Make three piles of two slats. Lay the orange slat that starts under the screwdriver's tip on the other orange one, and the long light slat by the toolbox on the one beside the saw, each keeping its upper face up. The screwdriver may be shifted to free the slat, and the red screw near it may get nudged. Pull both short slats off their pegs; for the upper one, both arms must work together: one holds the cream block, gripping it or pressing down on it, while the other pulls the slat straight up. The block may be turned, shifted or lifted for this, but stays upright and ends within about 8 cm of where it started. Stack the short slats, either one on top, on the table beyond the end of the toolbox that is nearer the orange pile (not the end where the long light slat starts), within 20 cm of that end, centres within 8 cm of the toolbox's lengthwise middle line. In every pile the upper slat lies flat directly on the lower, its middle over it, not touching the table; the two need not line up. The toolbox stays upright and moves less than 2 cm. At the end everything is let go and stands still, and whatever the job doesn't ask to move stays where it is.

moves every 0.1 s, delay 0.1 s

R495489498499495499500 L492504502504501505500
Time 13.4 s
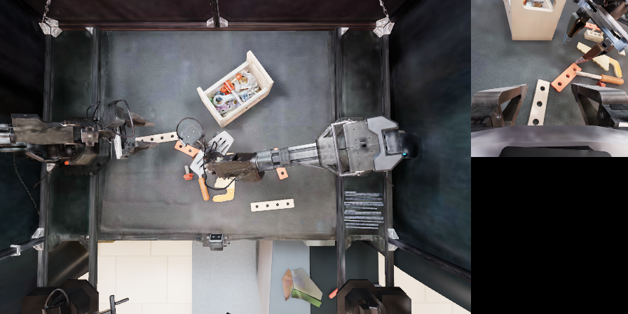C588 R474697270469589535432505426062 L438684276582557507473529592062

R491478496497489498500 L484508505509502509500
R476476494495485498487 L481509506511503513495
R464477493494483499487 L481509505511504516495
R471484498495490500492 L488504503506503511500
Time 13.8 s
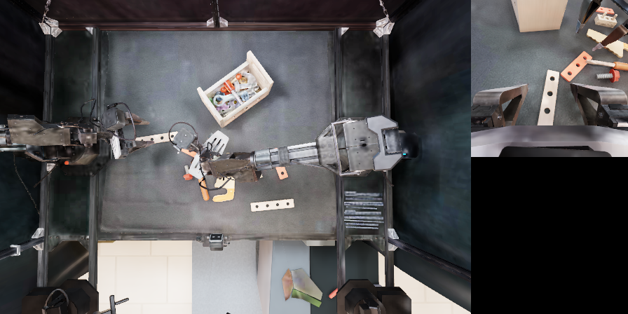C588 R470694266469591527446507416054 L432688278574566512471515595059

R476499499496492500500 L493500502502502509500
R476505498496491500500 L495498503501501508500
R477508497496491500500 L494499504501500509500
R482503500497495501500 L498496504501500505500
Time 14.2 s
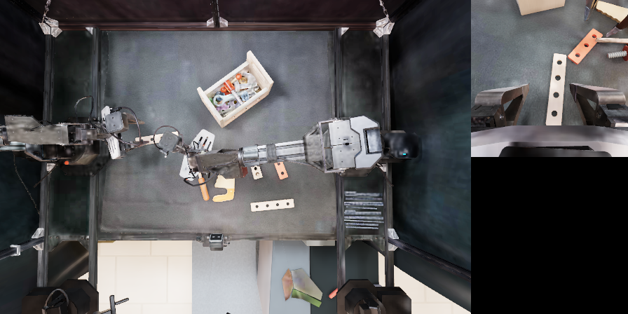C588 R463695264469593518459504409050 L427691279564576513474506596058

R488497503 L497497504501500507500
R491494504 L495498505500501510500
R493492505 L495499505500501511500
R494492504 L496499505499499509500
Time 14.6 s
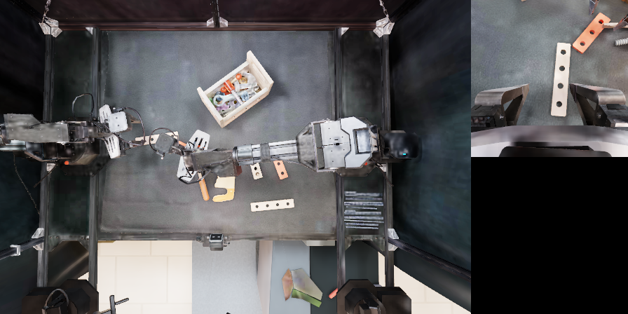C588 R460697263469594515462503407050 L424693280555583512476502597058

R495493505 L497499504498499507500
R494492505 L497499504498499506500
R495493505 L497499505498499506500
R494492505 L499498504498499505500
